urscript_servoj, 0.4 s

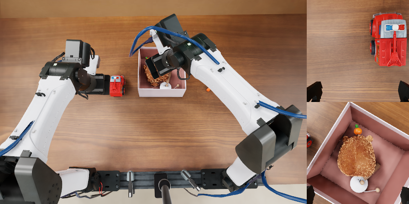R joints 31 108 97 -52 1 2, 396 -12 186, 39 22 -89, 49 -87 0, 92. L joints -4 89 67 -54 -2 -2, 327 232 139, 26 0 -96, -3 -100 -1, 79. Camera 61 29 780, 30 -1 -95, -2 -100 0
servoj([0.5480, 1.8813, 1.6889, -0.9078, 0.0123, 0.0285]) # right
rq_move(2) # right
servoj([-0.0678, 1.5463, 1.1779, -0.9375, -0.0291, -0.0353]) # left
rq_move(36) # left

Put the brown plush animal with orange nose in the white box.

halt
